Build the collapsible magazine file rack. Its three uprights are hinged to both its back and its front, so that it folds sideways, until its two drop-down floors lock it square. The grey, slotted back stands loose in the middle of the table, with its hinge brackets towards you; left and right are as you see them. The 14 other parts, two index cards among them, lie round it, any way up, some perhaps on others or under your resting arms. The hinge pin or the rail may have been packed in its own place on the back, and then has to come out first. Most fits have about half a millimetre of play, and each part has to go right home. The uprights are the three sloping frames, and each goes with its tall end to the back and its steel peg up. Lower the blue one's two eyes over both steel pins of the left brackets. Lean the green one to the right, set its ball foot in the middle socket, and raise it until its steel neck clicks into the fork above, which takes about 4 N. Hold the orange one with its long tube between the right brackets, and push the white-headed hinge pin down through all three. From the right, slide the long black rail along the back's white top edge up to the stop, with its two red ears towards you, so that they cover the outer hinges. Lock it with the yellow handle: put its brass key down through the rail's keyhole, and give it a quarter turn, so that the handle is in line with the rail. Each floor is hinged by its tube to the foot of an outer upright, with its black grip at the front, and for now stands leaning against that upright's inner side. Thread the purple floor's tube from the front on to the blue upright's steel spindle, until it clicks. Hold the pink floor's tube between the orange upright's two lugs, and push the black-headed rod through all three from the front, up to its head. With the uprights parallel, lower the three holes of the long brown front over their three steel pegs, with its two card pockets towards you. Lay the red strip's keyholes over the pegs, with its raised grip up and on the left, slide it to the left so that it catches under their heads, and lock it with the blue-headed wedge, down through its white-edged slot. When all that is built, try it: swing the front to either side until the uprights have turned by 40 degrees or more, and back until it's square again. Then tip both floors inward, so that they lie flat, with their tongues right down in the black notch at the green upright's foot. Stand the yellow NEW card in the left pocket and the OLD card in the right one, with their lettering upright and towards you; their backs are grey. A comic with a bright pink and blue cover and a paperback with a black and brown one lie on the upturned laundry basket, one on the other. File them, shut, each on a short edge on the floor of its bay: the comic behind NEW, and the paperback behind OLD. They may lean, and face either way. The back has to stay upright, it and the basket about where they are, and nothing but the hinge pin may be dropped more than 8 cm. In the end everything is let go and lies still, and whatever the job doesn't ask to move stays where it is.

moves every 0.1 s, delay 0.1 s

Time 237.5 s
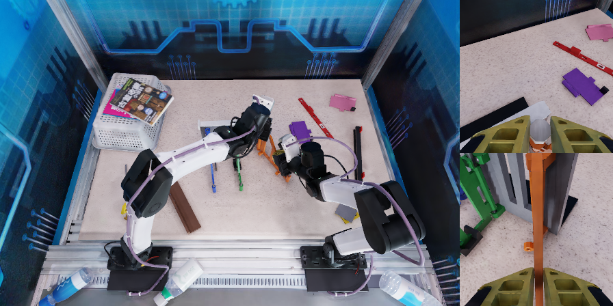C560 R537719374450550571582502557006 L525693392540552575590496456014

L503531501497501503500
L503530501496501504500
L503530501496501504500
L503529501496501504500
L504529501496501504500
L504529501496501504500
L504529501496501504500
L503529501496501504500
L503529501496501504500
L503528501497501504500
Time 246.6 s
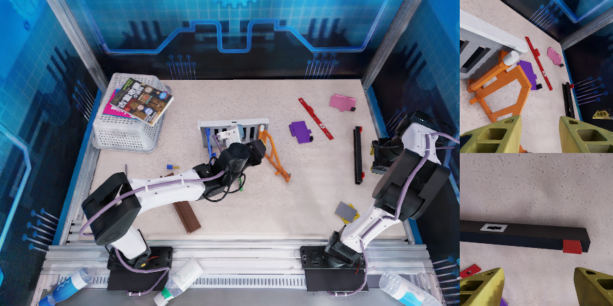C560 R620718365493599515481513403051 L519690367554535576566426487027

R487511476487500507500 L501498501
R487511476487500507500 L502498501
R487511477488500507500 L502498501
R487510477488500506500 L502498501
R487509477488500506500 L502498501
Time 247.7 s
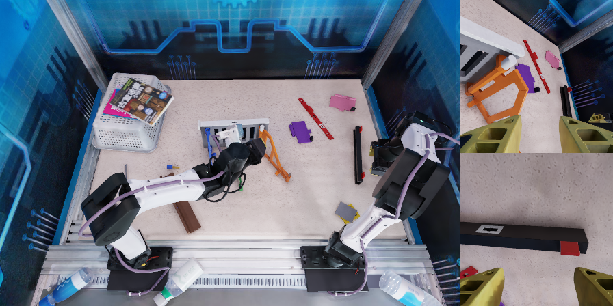C560 R620719365492599514480512403051 L519690367554534577566426487027

R487509477488500507500
R487508478489500506500
R487507478489500506500
R487507479489500506500
R483509471485500508500
R478512463481501510500
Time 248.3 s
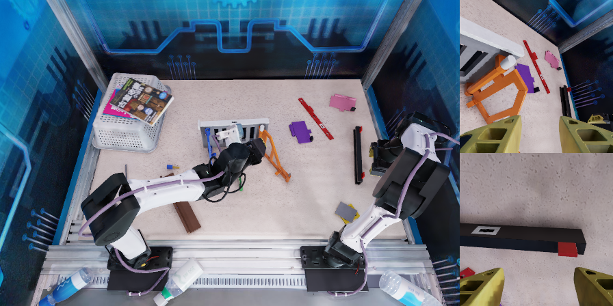C560 R619719364492599513480511403051 L519690367554534577566426487027

R478511464482501510500
R480510468484500509500
R488504481491500506500
R495501492496500503500
R495501493496500503500
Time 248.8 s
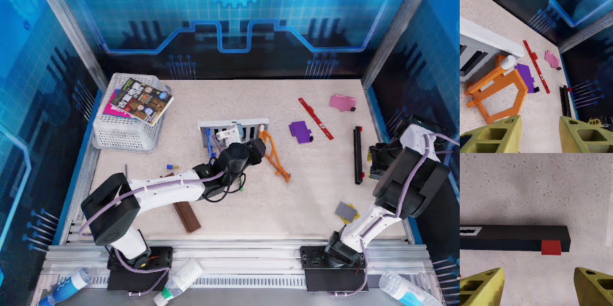C560 R618721361489599507479505402051 L519690367554534577566426487027

R495501492496500503500
R494501491495499503500
R493501490495499503500
R493501490495500503500
R493501490495500503500
R493501490495500504500
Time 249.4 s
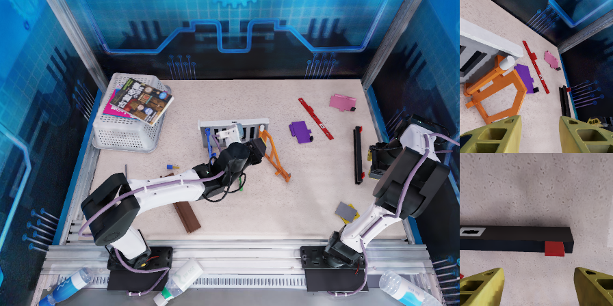C560 R618721362490599509480506402051 L519689367554534577566426487027

R493501489495500504500
R493501489495500504500
R493501489495500504500
R492501489494499504500
R492501489495499504500
R493501489495500504500
R493501489495500504500
R493501489495499504500
R493501489495499504500
R493501489495500504500
R493501489495500504500
R493501489495500504500
R493501489495499504500
R493501489495499504500
R493501489495500504500
R493501489495500504500
R493501489495500504500
R493501489495500504500
R491501486493499505500
R488501484492499506500
R489501484492499506500
R489501484492499505500
R492501488494499504500
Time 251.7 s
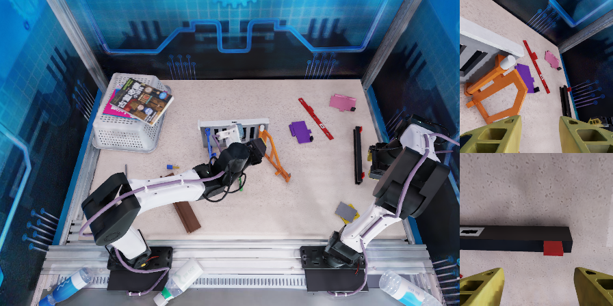C560 R618721361490599508479506402051 L519690367554534577566426487027

R494501491496500503500
R494501491496500503500
R494501491496500503500
R494501491496500503500
R494501491496500503500
R494501491496500503500
R494501492496500503500
R495501493496499503500
R496501494497499502500
R497501496
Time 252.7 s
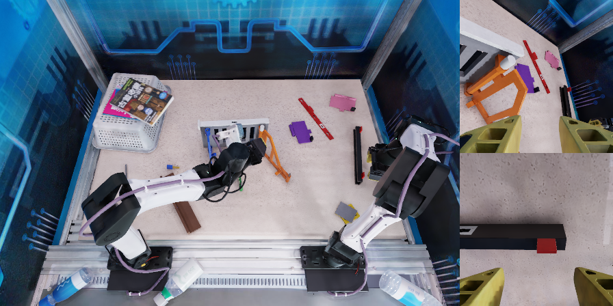C560 R617721360488599506479503402051 L519690367554534577566426487027

R498501497
R498501498
R498501498
R498501498
R498501498
R498501498
R499501498
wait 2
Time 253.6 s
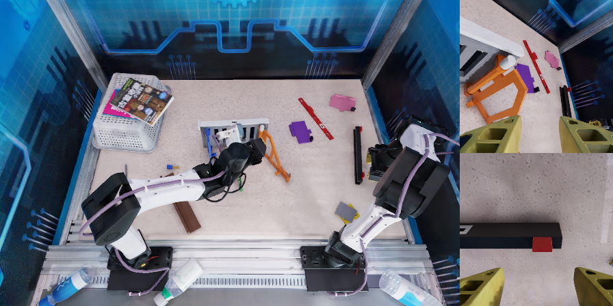C560 R617721359487599504479502402051 L519690367554534577566426487027

hold
hold
R500507500
R499513499498499499500
R498520499
R498525500
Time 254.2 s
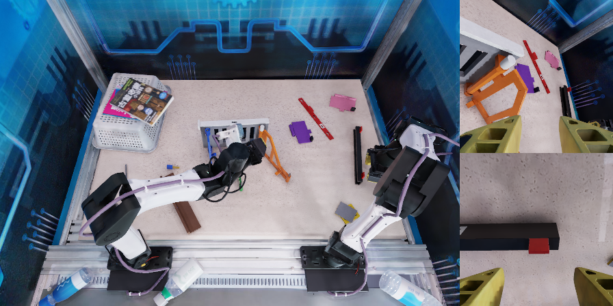C560 R616724358485599501480498402051 L519690367554534577566426487027

R500524503
R502522506502500496500
R504514508503500496500
R504509508503500496500
R503505508503500496500
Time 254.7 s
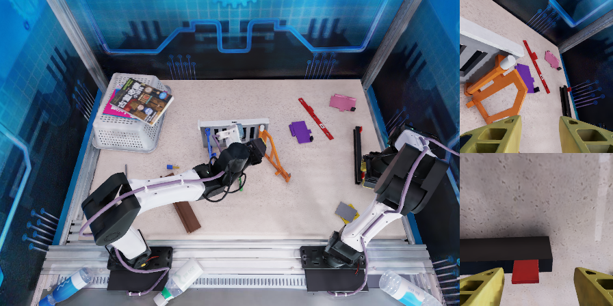C560 R615730357485599500480497402051 L519690367554534577566426487027

R502504507502500497500
R501503505502500497500
R501503505501500497500
R501503505501500497500
R501503505501500497500
R501503505
R501503505
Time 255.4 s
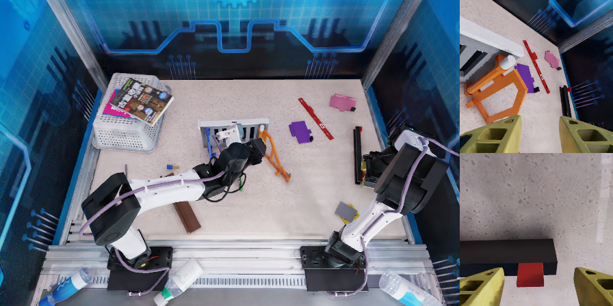C560 R616730358486599501480498402051 L519690367554534577566426487027

R501503504
R501502502
hold
hold
hold
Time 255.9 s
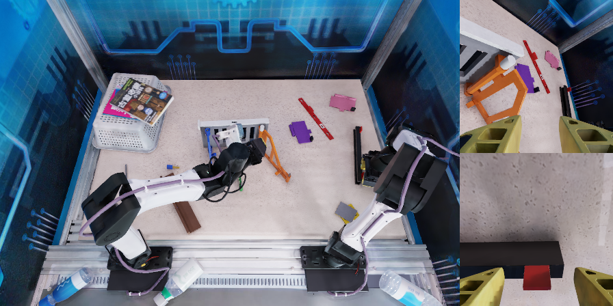C560 R616731359488599502480499402051 L519690367554534577566426487027

hold
R499500500500500500495
R500500500500500500495
R500500500500500500495
R500500500500500500495
R500500500500500500495
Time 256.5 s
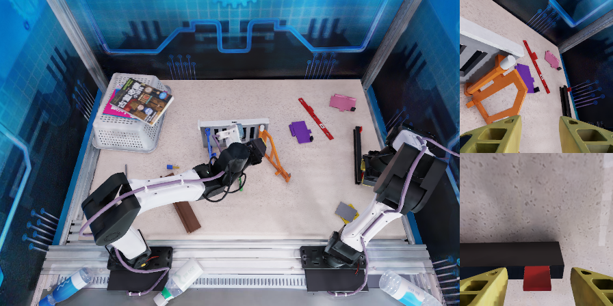C560 R616731359488599502480499402043 L519690367554534577566426487027

R500500500500500500495
R500500500500500500495
R500500500500500500495
R500500500500500500495
R500500500500500500495
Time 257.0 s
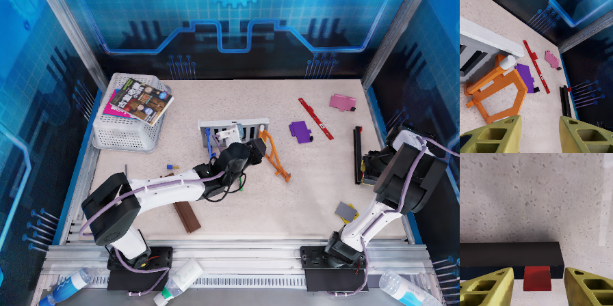C560 R616731359488599502480499402034 L519690367554534577566426487027

R500500500500500500495
R500500500500500500495
R500500500500500500495
R500500500500500500495
R500500500500500500495
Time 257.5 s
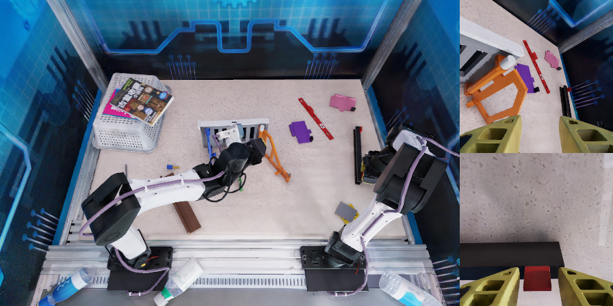C560 R616731359488599502480499402026 L519690367554534577566426487027

R500500500500500500495
R500500500500500500495
R500500500500500501495
R500500500500500501495
R499500500500500501495
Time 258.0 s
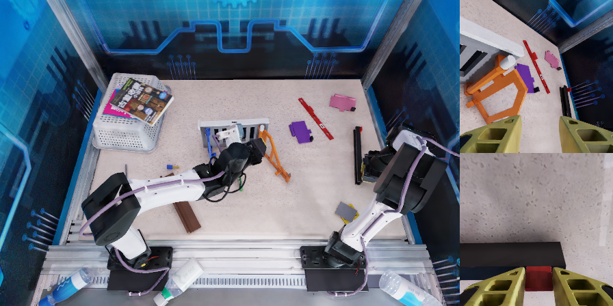C560 R616731359488599502480499402019 L519690367554534577566426487027

R499500500500500501495
R499500499500500501495
R500500499500500501509
R499500500
hold
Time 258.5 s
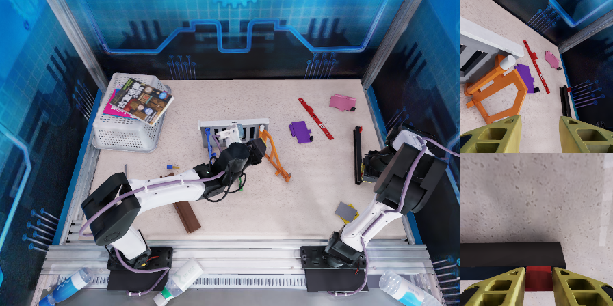C560 R616731359488599502480499402019 L519690367554534577566426487027

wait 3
R501500499499501495500
R503499499498502489500
R502499500497503485500
R501498500498503483500
R501498500498503483500
R501498499498503484500
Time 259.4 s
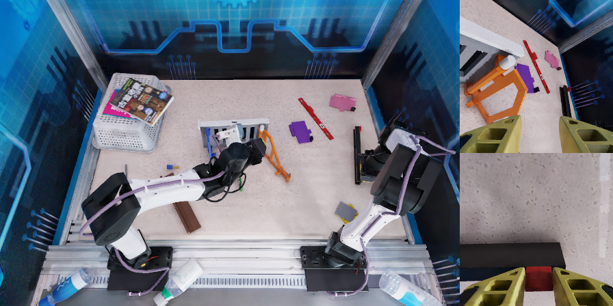C560 R614731359502600498480499402019 L519690367554534577566426487027

R501498499498503485500
R500498499499503485500
R500498499499503485500
R500498499499503485500
R500499499499503485500
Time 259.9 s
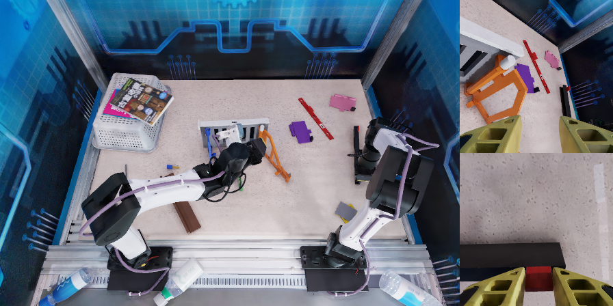C560 R612730359521598495479499402019 L519690367554534577566426487027

R500499499499503485500
R500499499499502485500
R500499499499502486500
R499499499499502486500
R499499499499502486500
